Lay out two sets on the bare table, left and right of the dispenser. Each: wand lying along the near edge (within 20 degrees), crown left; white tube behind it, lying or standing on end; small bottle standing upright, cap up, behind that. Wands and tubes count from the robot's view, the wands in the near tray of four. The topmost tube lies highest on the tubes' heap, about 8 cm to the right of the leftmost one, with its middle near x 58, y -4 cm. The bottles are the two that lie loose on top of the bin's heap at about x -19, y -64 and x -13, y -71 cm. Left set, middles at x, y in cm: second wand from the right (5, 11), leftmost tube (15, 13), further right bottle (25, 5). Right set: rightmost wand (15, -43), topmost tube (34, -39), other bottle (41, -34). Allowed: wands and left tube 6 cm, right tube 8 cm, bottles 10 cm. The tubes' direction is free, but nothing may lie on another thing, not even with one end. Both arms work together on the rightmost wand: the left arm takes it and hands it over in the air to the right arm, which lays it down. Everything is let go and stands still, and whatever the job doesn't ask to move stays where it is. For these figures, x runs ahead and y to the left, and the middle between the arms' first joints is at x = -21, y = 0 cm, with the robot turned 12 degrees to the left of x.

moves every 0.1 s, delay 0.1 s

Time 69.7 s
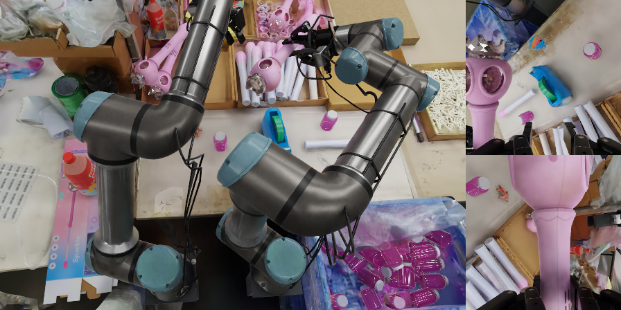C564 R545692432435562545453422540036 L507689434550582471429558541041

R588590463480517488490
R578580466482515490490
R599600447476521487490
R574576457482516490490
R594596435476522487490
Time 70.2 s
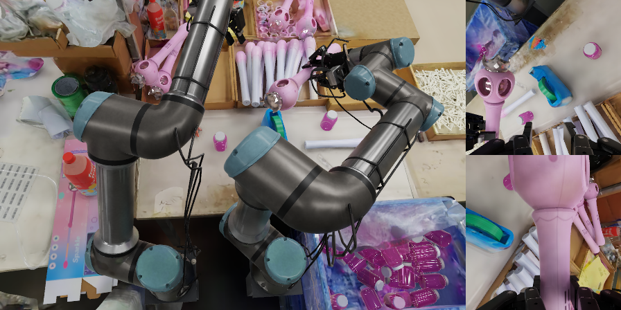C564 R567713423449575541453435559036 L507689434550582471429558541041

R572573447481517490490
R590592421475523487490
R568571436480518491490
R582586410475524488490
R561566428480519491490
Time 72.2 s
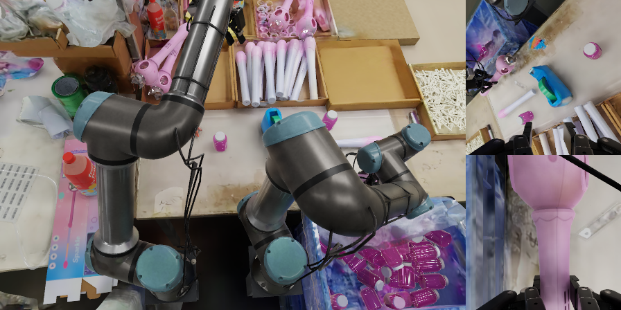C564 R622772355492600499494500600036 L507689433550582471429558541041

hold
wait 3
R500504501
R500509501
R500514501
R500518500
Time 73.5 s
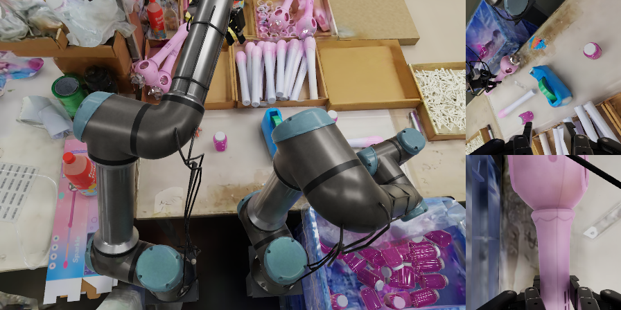C564 R621779355492600499494500600036 L507689433550582471429558541041

R500509500
R500506500500500500522
R500504500500500500522
R500502500500500500522
R500501500500500500522
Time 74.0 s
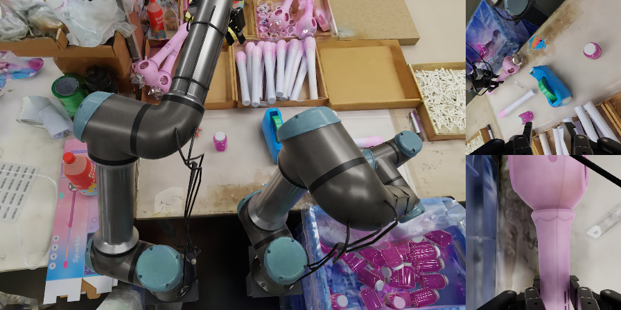C564 R621782355492600499494500600036 L507689433550582471429558541041

R500487500500500500522
R500474500500500500507
R502453501
R505435503
R510424508
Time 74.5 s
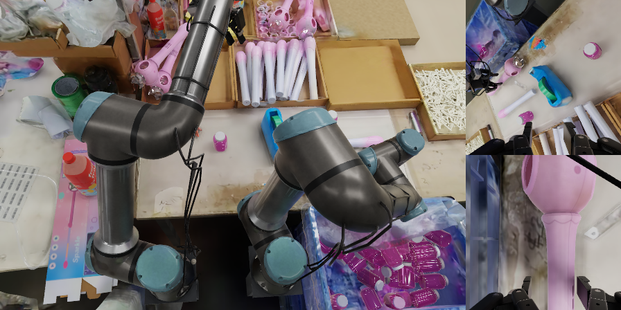C564 R621777355491600499494500600058 L507689433550582471429558541041

R514416512
R520414516
R516433514
R519433516
R521432518
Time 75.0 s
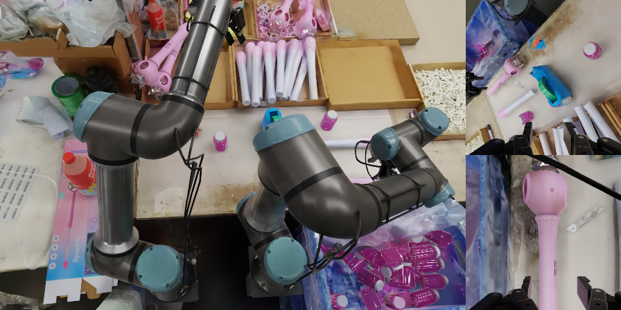C564 R626755359492600499494500600059 L507689433550582471429558541041

R525427520
R524430520
R522436518
R515453513
R510469509
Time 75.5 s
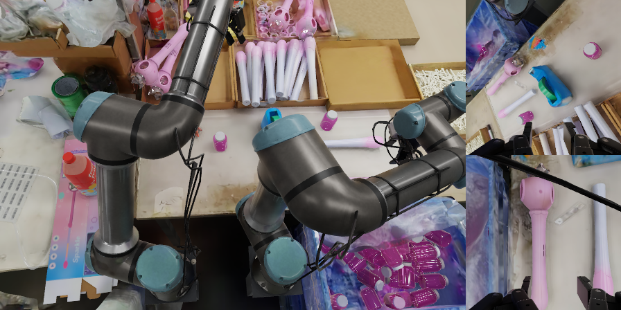C564 R633736364492600499494500600059 L507689433550582471429558541041

R505482505
R502490502
R501494501
R500496500
R500497500
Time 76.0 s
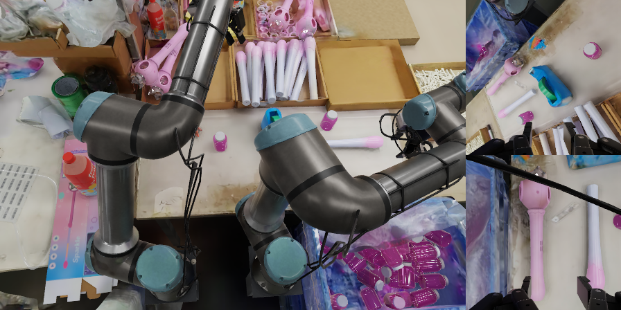C564 R634730366492600499494500600059 L507689433550582471429558541041

hold
hold
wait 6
L501505503500499502500
L503519511498497506500
L506539522497494511500
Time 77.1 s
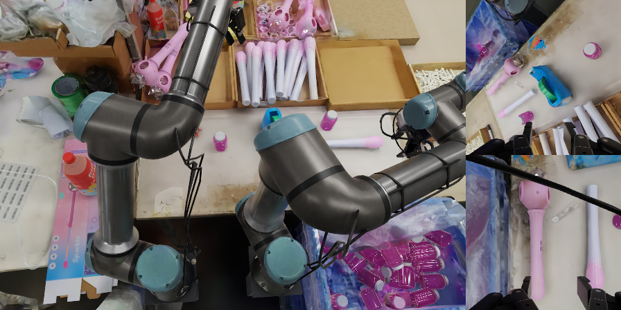C564 R634729366492600499494500600059 L507689434550582471429557541041

L509564535495489518500
L513587547495485524500
L516607557495481529500
L519622563496477532500
L515597549498482525500
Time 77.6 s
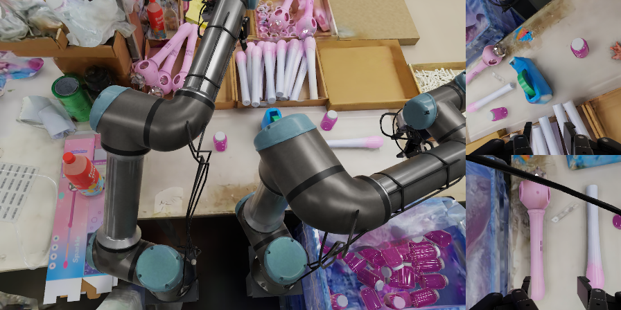C564 R634729366492600499494500600059 L510709444536589472415544529041

L516602549500480526500
L516603548502479526500
L517607548503478527500
L517605546505478526500
L515592539505480522500
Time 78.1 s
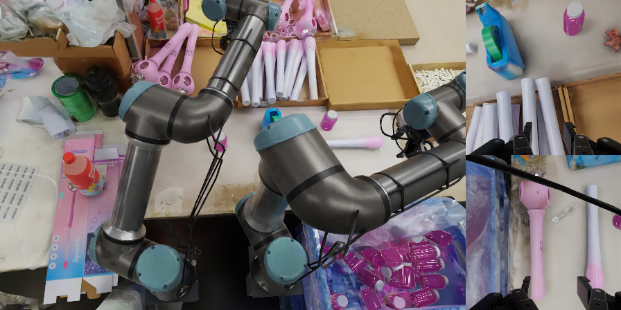C564 R634729366492600499494500600059 L514741460515596477402518509041

L512571529505485517500
L508547519503490511500
L505528511502494507500
L503515506501497503500
L501508503
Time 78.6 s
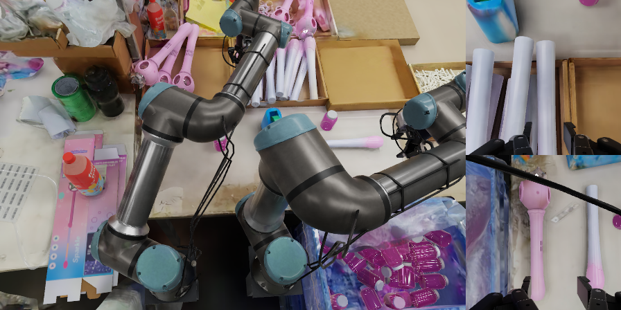C564 R634729366492600499494500600059 L518760468502598482400501495041

L501504501
L501503501
L500502500
hold
hold
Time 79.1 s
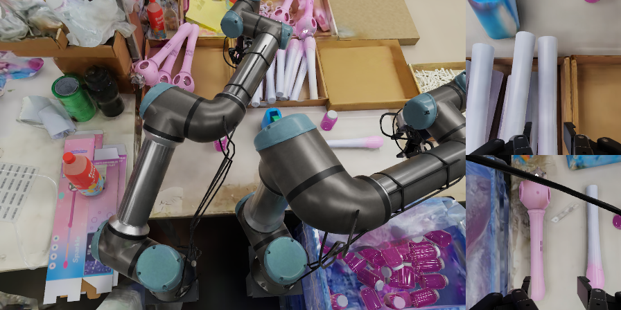C564 R634729366492600499494500600059 L518762469501599483400500494041

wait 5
L500505500
L500510500
L499516499
L499519499
L499522498
L499522498
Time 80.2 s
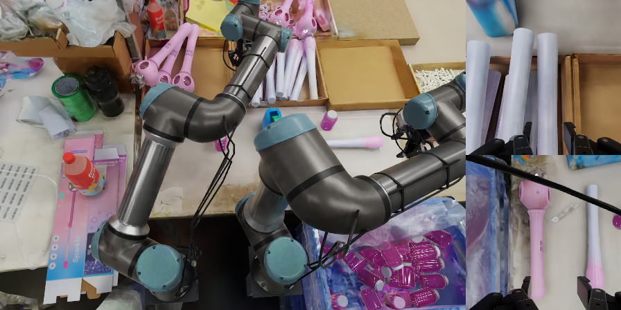C564 R634729366492600499494500600059 L518765468501598483400500494041

L500522498
L500521497
L500521497
L501521497
L501519497
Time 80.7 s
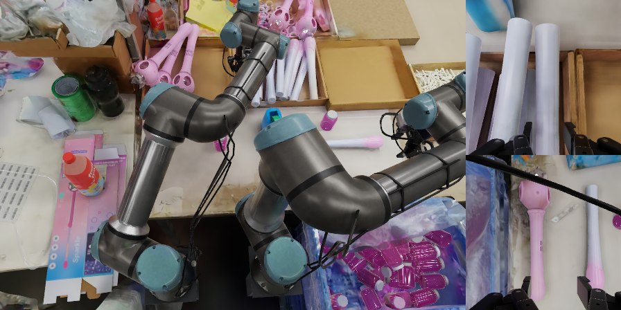C564 R634729366492600499494500600059 L517773467501598483400500494041

L501518497
L501513498
L501508498
L500504499500499500460
L500501500500499501460
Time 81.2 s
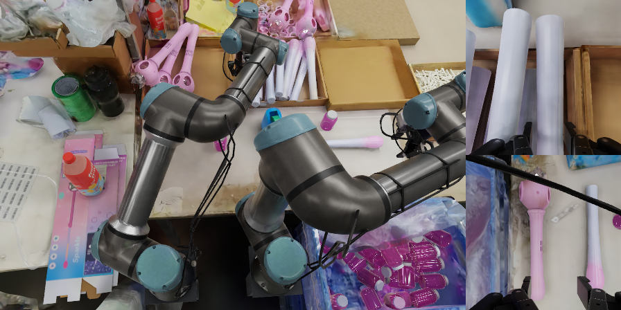C564 R634729366492600499494500600059 L518778467501598483400500494040

L500498500500499501460
L500497501
L500497501500500500471
L501497501500500500471
L499484502500500500472
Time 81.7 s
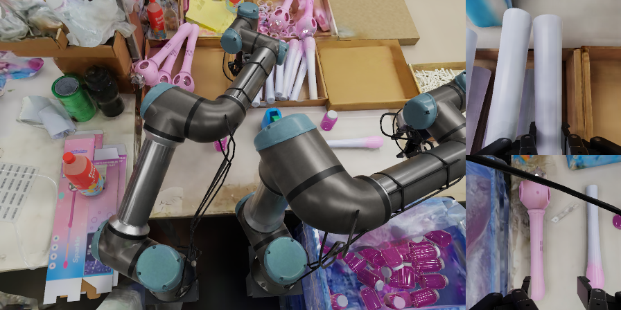C564 R634729366492600499494500600059 L517777467501598483400500493029

L498471504
L495450499501503499490
L491433494501506499490
L489431484502510498490
L488436475502513497490
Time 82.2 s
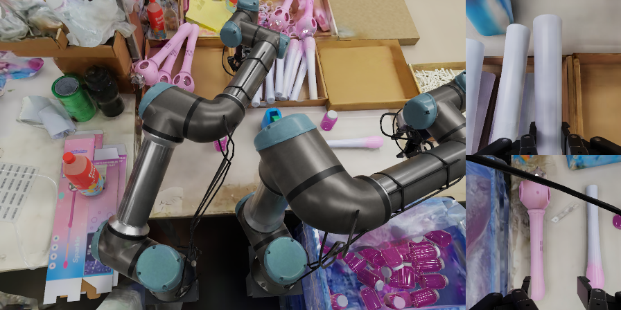C564 R634729366492600499494500600059 L517768466501598482400500495029

L490454478502511498490
L493471482501508498490
L496484490501505499490
L499491495
L500495498
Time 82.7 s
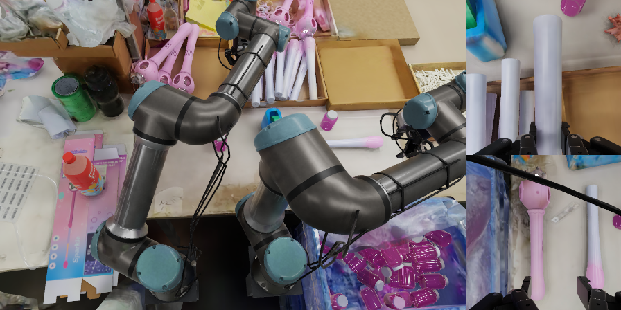C564 R634729366492600499494500600059 L514755461501599484400502505029

L500496499
L500497500
hold
hold
hold
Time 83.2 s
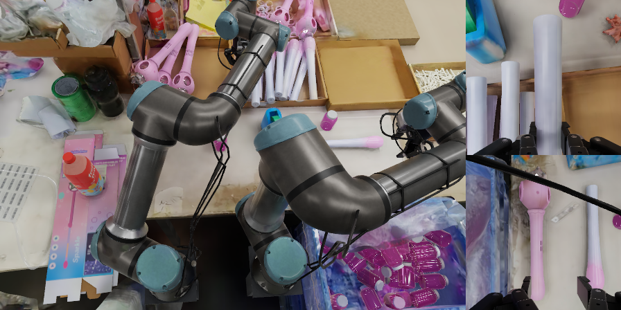C564 R634729366492600499494500600059 L514754460501599484400502506029

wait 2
L500500499500501500490
L499498495500504500490
L496496488501508499490
L493492479502514498490
L490489469502520497490
L486487458503525496490
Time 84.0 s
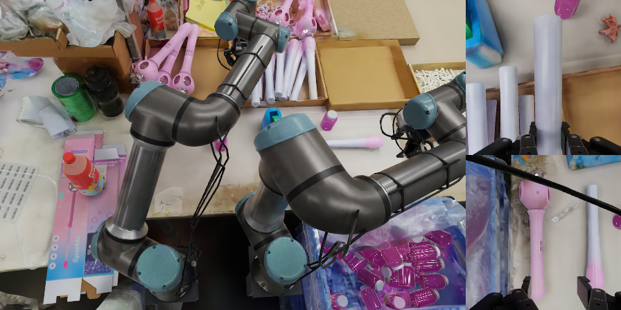C564 R634729366492600499494500600059 L513753458501599485401503512029

L481487448504530496490
L476488437504535495490
L471490427505539495490
L467493418505542495490
L462498410505544495490
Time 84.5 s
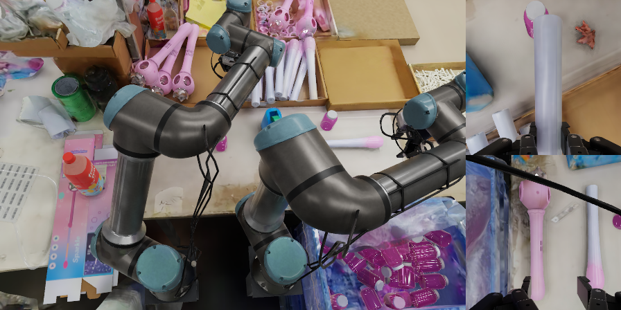C564 R634729366492600499494500600059 L506749440501599489412506547029

L458503403505545496490
L454510398505546496490
L452515396506546497490
L450521395506545497490
L450526397506543497490
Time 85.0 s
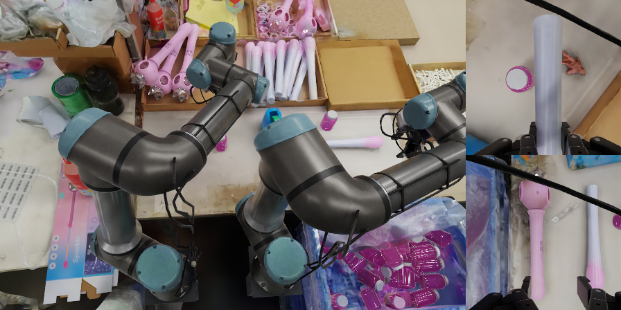C564 R634729366492600499494500600059 L495750414502600494439506579029

L451529401505541498490
L453531408505537498490
L457531417504533499490
L462529428503529499490
L469525441503523500490
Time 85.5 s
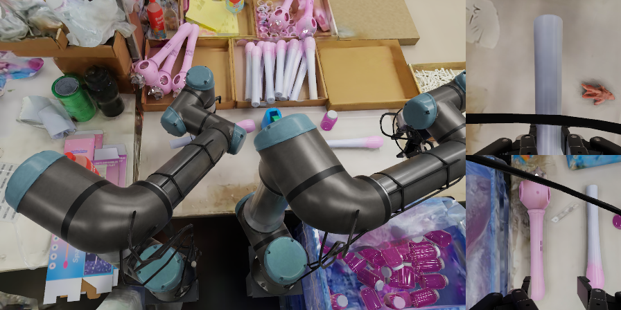C564 R634729366492600499494500600059 L481757385502600498476502597029

L477519457502517500490
L485513472501511500490
L491508484501506500490
L495505491500503500490
L498503495
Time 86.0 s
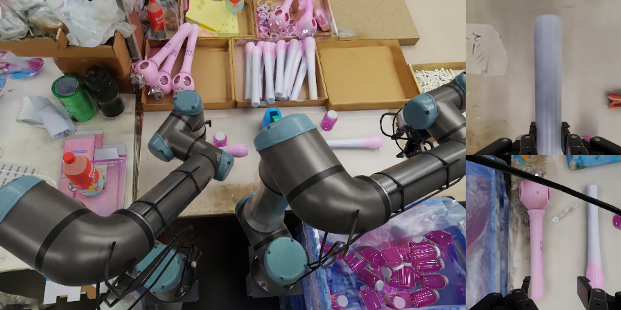C564 R634729366492600499494500600059 L475762373502600500493500600029

L499502497
L499501498
hold
hold
hold
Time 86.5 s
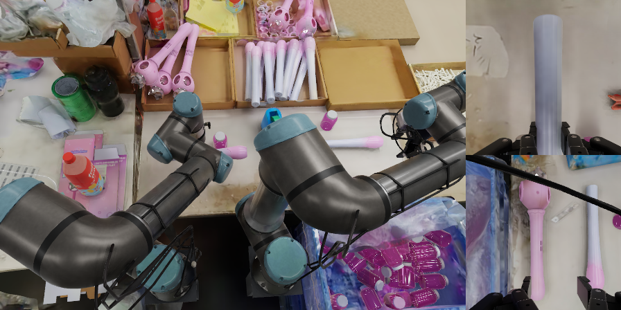C564 R634729366492600499494500600059 L475763372502600500494500600029

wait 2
L500506500
L500511501
L500516501
L500520501
L500522500
L500523500
L500523500
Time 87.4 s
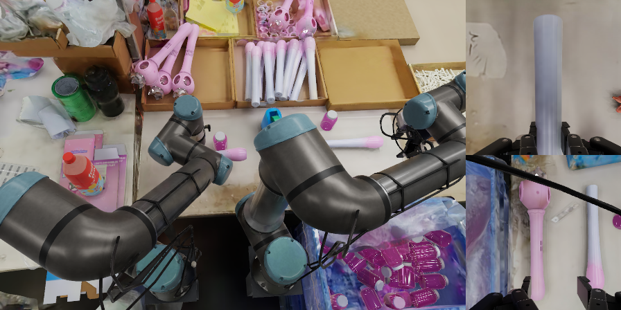C564 R634729366492600499494500600059 L474767372502600500494500600029

L500523500
L500523500
L500523500
L500523500
L500523500
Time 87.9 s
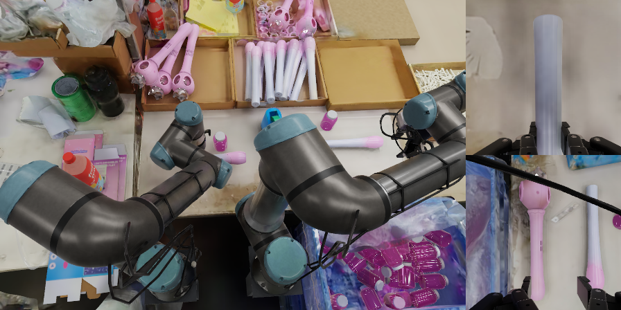C564 R634729366492600499494500600059 L474774372502600500494500600029

L500523500
L500523500
L500522500
L501520500
L501515500
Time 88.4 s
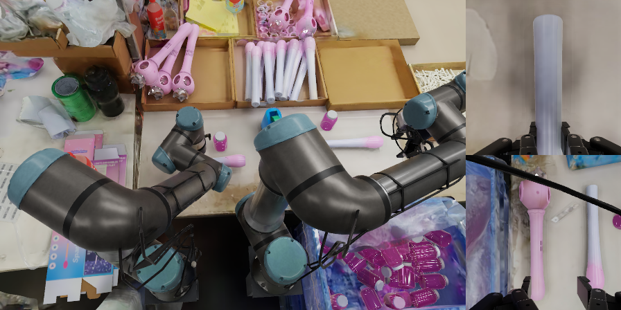C564 R634729366492600499494500600059 L474781372502600500494500600029

L501510500
L500507500500500500528
L500505501500500500528
L500503501500500500528
L500502501500500500528
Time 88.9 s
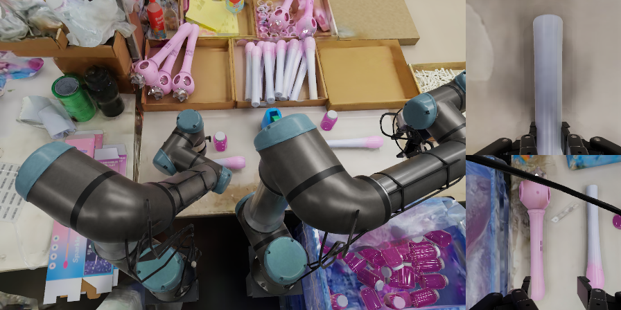C564 R634729366492600499494500600059 L475784372502600500494500600030

L500492500500500500525
L500482500500500500508
L500466500
L501453501
L501450501
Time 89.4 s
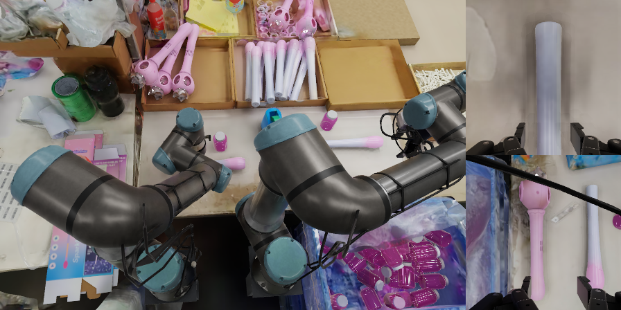C564 R634729366492600499494500600059 L474781372502600500494500600056

L501450501
L501463501
L500475501
L500486501
L501493501
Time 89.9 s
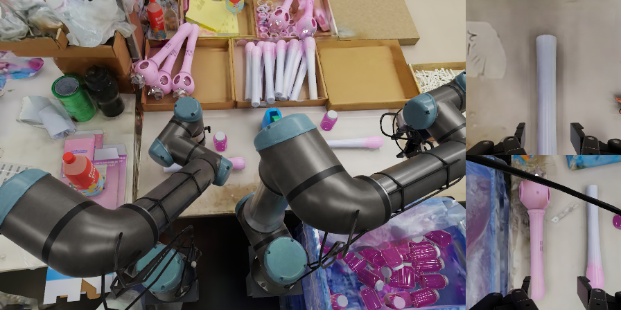C564 R634729366492600499494500600059 L474768372502600500494500600056

L501496501
L501498501
hold
hold
L501498504500499500500
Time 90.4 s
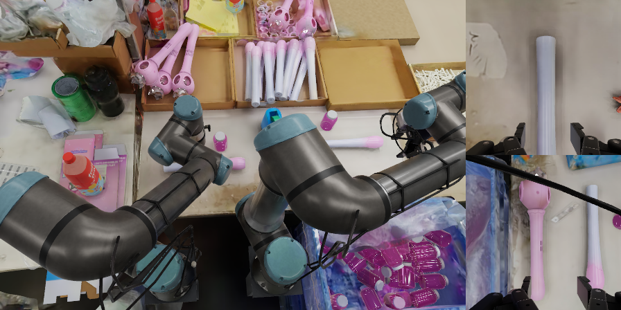C564 R634729366492600499494500600059 L475767372502600500494500600056

L503495514500495500500
L506490530501489500500
L508485550501482500500
L510480570501475500500
L510476590502469499500
L508474607502463499500
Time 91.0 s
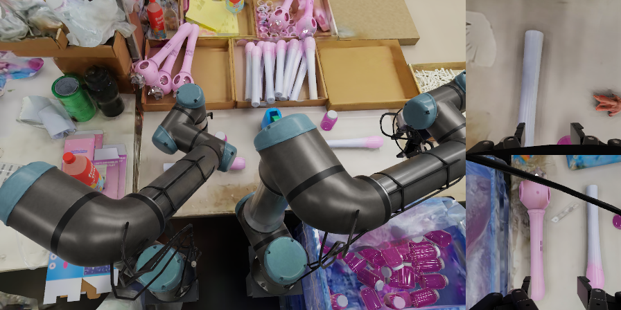C564 R634729366492600499494500600059 L477763383503600501481499598056

L503475622502458499500
L497478632502454498500
L495485604502463499500
L489489607502462498500
L482494610502460498500
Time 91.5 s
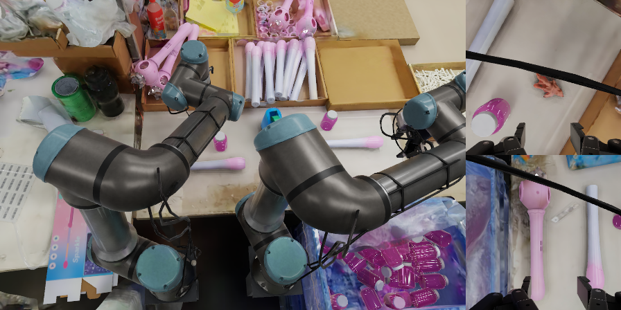C564 R634729366492600499494500600059 L478755417503600505443498582056

L474498618502456498500
L467502623502454497500
L460507619502454497500
L456511610502456497500
L455514597502459497500
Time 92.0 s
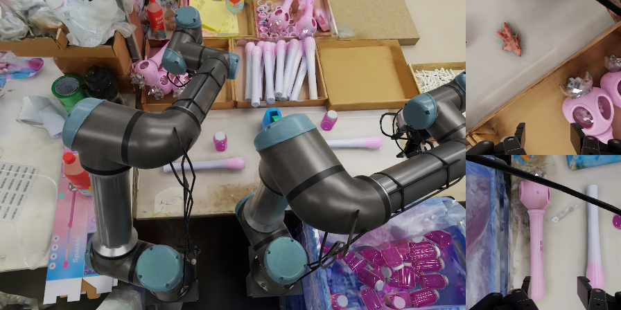C564 R634729366492600499494500600059 L471754452503600509413498550056

L457515582502464498500
L462515565501471498500
L471512546501479499500
L480510529500487499500
L488507516500492499500
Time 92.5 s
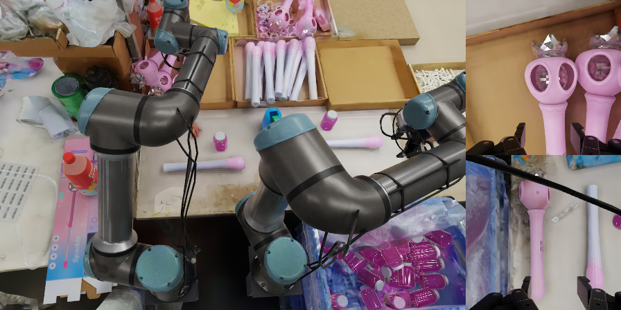C564 R634729366492600499494500600059 L459757476502599511401500517056

L493505508500496500500
L496504503
L498504501
L498504500
L498503500
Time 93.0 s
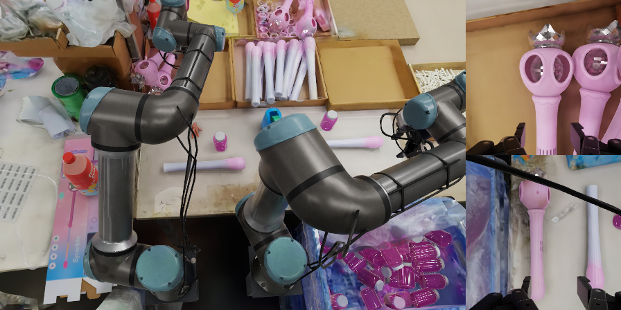C564 R634729366492600499494500600059 L457758478501599512401500512056

L499502500
hold
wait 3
L501505500
L501510501
L501515502
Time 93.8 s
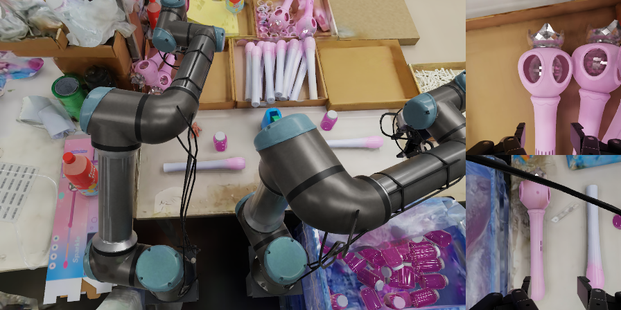C564 R634729366492600499494500600059 L457759479501599512401500512056

L501518502
L501520503
L502521503
L502521503
L502521503
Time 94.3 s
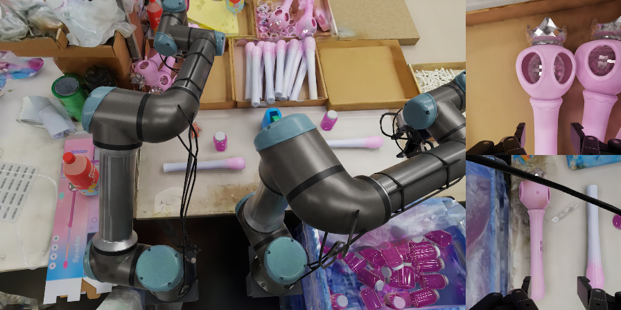C564 R634729366492600499494500600059 L457764479501599512401500512056

L502521502
L501521502
L501521502
L501521503
L501521503
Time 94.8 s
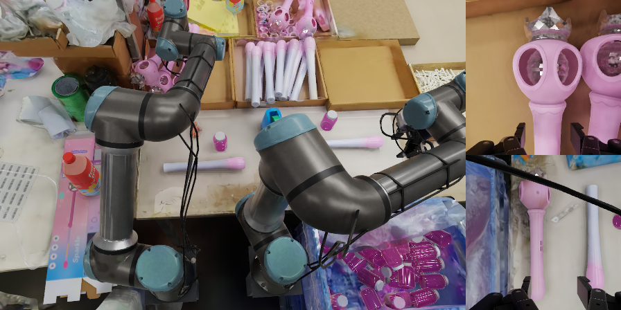C564 R634729366492600499494500600059 L457770480501599512401500512056

L501521503
L501520503
L501519502
L501514502
L501509501
